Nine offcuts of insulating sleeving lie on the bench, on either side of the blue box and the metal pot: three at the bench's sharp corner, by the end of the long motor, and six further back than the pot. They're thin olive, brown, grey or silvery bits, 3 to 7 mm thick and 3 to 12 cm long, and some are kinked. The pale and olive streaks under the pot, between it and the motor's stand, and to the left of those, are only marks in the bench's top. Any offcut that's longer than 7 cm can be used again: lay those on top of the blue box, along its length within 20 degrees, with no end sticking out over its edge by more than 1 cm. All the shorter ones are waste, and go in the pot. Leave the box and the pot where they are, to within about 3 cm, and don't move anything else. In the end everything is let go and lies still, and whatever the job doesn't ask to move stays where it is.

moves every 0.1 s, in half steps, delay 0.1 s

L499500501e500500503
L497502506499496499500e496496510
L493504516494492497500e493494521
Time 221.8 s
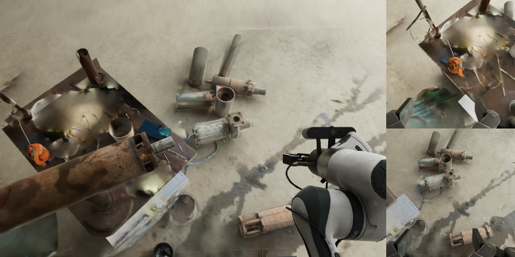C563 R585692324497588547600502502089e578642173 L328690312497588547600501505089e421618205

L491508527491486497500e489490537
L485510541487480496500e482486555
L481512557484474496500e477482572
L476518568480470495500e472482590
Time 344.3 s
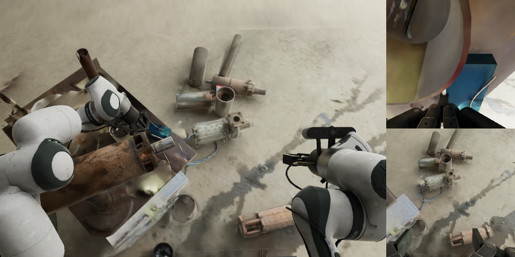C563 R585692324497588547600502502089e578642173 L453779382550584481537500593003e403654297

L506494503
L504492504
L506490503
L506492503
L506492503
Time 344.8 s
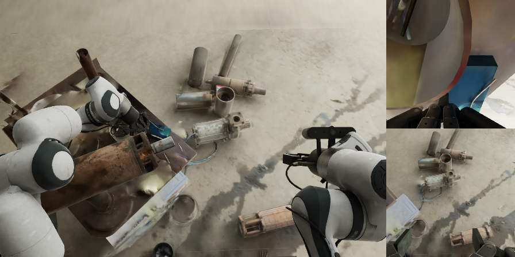C563 R585692324497588547600502502089e578642173 L453779382550584481537499593003e403655297

L506494500
L504494499
L503496497
L501496496
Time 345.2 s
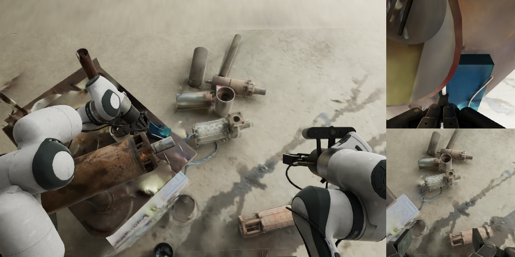C563 R585692324497588547600502502089e578642173 L454779383550584481537499593003e403655297

L503496494
L503496497
L503496497
hold
hold
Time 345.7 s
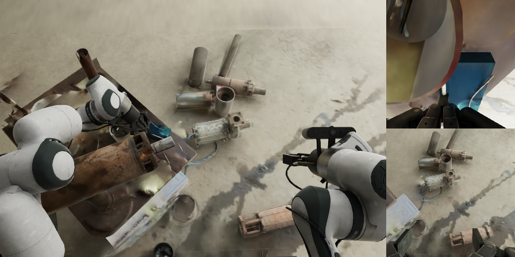C563 R585692324497588547600502502089e578642173 L454779382550584480537499593003e403655297

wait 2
L497500503
L497502506
L499502507499500499514
L500504506499500499509
L501504504500500500506
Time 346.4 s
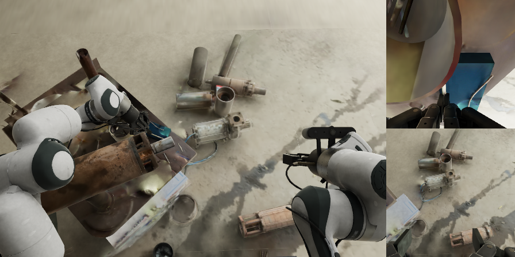C563 R585692324497588547600502502089e578642173 L454778383551584480537500593014e403655298

L500504503
L506484494
L511464489
L524464467500516503515
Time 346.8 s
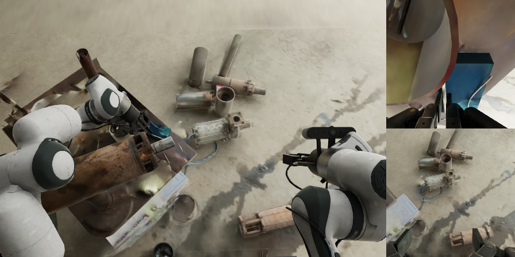C563 R585692324497588547600502502089e578642173 L455777383552583480538499593013e403655298

L532470447501532504515
L536480429502544507512
L538490420503550508500
L540496416506554508500
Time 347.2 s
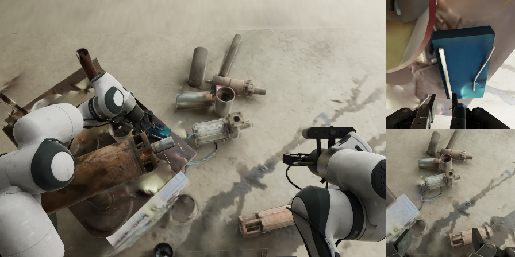C563 R585692324497588547600502502089e578642173 L461775376548583471552499585027e405654297

L540496416506554508500
L537496416507554510500
L533496417507554510500
L527504423507554510500
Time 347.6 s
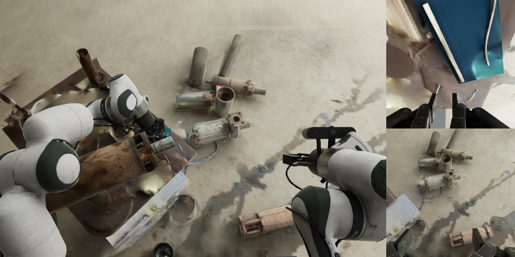C563 R585692324497588547600502502089e578642173 L469775366538584461573499569027e409653297

L523512430506552508500
L510526446504540507500
L502534463504528507500
L494530477504516504500
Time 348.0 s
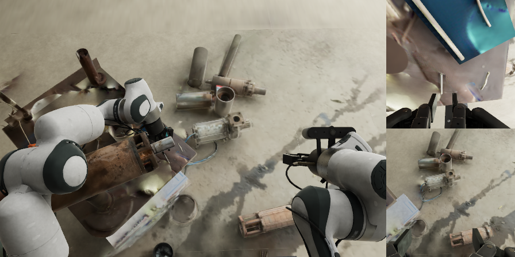C563 R585692324497588547600502502089e578642173 L474778357527585456586500551027e413652298

L489534489503510503500
L489536495503506503500
L489534497504504504500
L493532502506504503500
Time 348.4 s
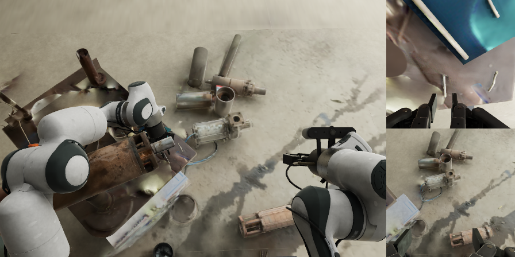C563 R585692324497588547600502502089e578642173 L473782356526585454587501550027e414653299

L496530504506502503500
L497526506506502503500
L499526507507502504500
L497524509509504503500
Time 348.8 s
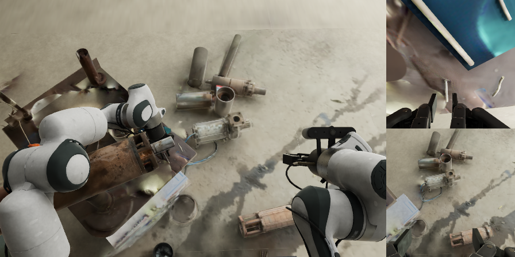C563 R585692324497588547600502502089e578642173 L472784355526585454587501550027e413655299

L497522509509504503500
L497520509506504503500
L496520507506502503500
L497518509506502503500
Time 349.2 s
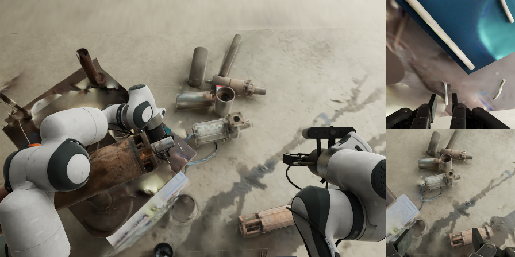C563 R585692324497588547600502502089e578642173 L472785355526585454587500550027e413655300

L497518509507502504500
L499516510507502504500
L499514510507504504500
L499514510507504504500
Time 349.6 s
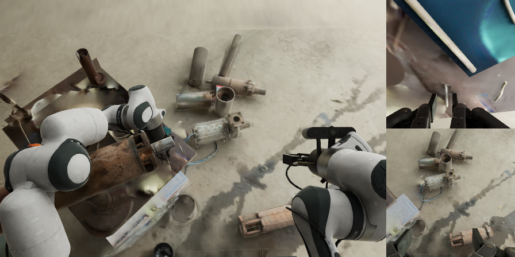C563 R585692324497588547600502502089e578642173 L472785355526585454587500550027e414656300

L499512510506502503500
L499510507506502503500
L499506504
L496506501
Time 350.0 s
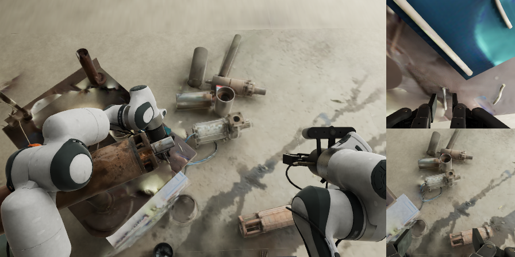C563 R585692324497588547600502502089e578642173 L473786356525586455587500549026e415656300

L497506500
L496506499
L496506499
L496506499501500501474
L496508499501500501474
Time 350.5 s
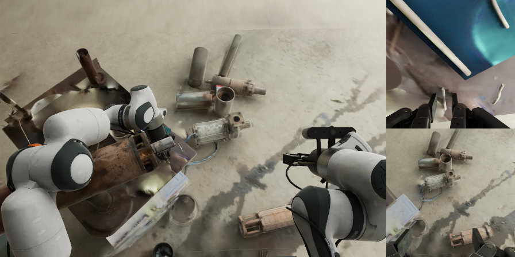C563 R585692324497588547600502502089e578642173 L473786357524586456588500548023e415656300

L494508497501500501478
L491508494500500500487
L490508493
L490508493
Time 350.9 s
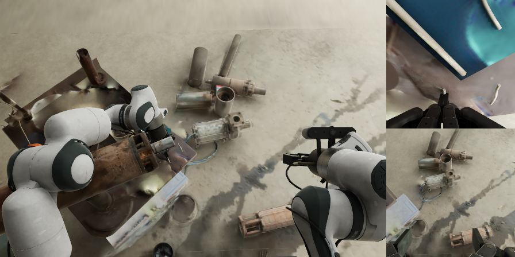C563 R585692324497588547600502502089e578642173 L473786357524587456588500548002e415655300

L490508493
L490508493
L490508493
L490508493
L484478496
L477448500500498503498
L445422516507496507498
L417396531514494511498
L390386538517492514498
